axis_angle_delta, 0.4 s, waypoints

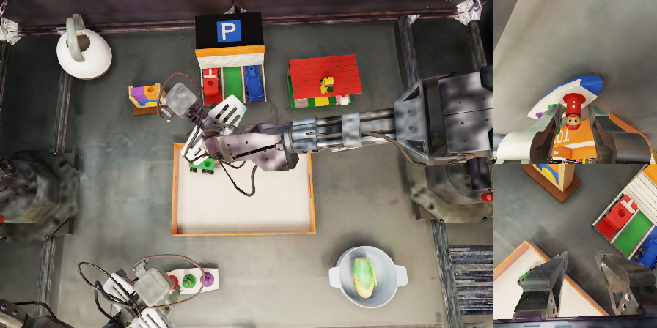R 138 75 64, 49 31 -81, 71 -69 16, 39. L -199 158 37, 34 -39 -86, 71 70 -4, 31. Camera -108 -17 725, 22 1 -98, -4 -100 -2

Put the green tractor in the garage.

right position: -5.6 1.3 1.5; rotation: -0.30 0.43 0.85 28.8; gripper: 3.8
left position: 0.0 0.0 0.0; rotation: 0.59 -0.68 0.42 0.1; gripper: 3.1
